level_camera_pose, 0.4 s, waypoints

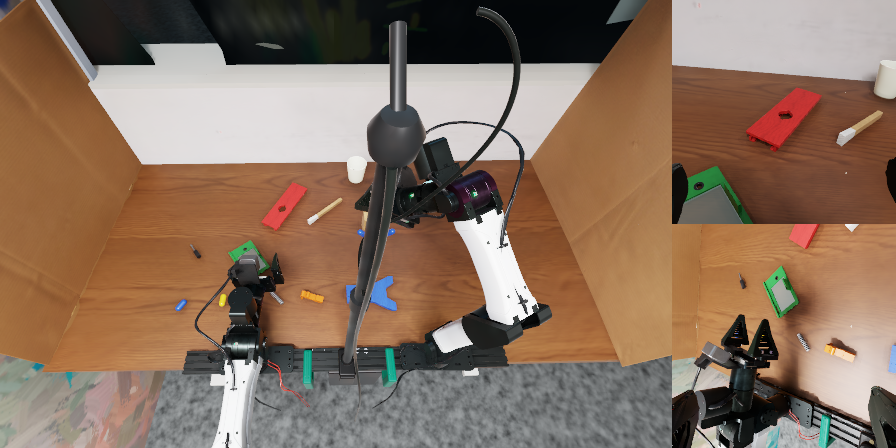R 85 591 422, -66 70 28, 74 66 11, 80. L -208 823 421, 2 10 99, 99 -13 -1, 91. Camera 995, 1 84 55, 100 -1 0
R521648355434570528574566511080 L448706355502510599599487499091

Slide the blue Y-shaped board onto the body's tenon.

R518665334427569502554555563080
